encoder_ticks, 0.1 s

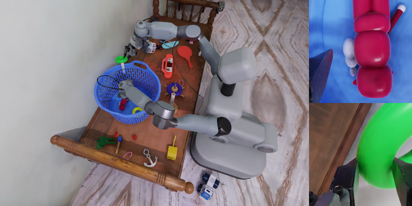R joints -122 -67 73 44 38 21 -57, 774 -225 255, 48 19 -86, 71 48 51, 28. L joints 127 73 -76 -65 -64 26 44, 685 73 103, 32 -21 -92, -95 -11 -30, 71. Camera 241 638 1180, 16 -49 -86, -95 -31 0
664,1282,2883,2546,2476,2290,1398,28,3489,2874,1187,1306,1320,2347,2547,71

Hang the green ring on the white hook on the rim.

659,1284,2879,2554,2471,2286,1407,0,3489,2874,1187,1306,1320,2347,2547,72
